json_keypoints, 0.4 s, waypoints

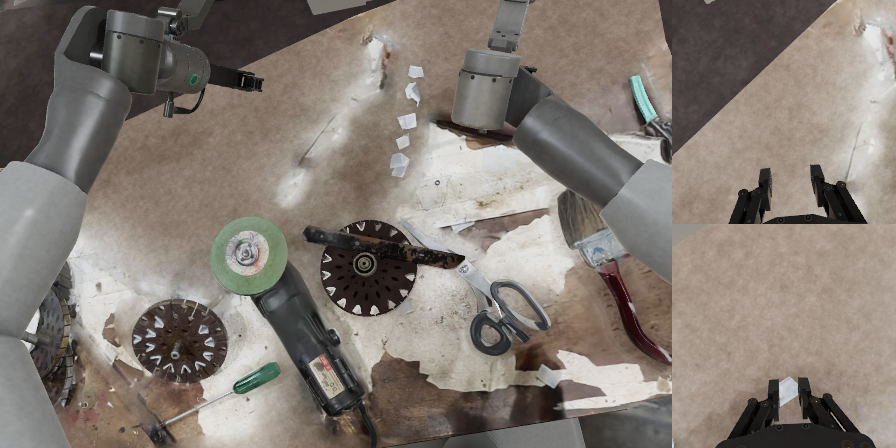R 581 -186 43, 51 -24 -83, -43 -90 0, 17. L 623 186 122, 34 -18 -93, -47 -88 0, 36. Camera 158 -47 850, 29 17 -94, -16 -96 -22
{"right": {"points": [519.9, -156.7, 142.4, 588.6, -168.8, 42.9, 572.5, -202.7, 43.0]}, "left": {"points": [582.8, 207.5, 233.0, 610.0, 161.9, 121.9, 636.0, 211.0, 122.0]}}

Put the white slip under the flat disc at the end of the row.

{"right": {"points": [571.6, -104.6, 137.4, 640.2, -96.1, 37.9, 636.9, -128.1, 38.1]}, "left": {"points": [582.8, 207.5, 233.0, 609.8, 161.5, 121.8, 636.3, 211.7, 122.0]}}
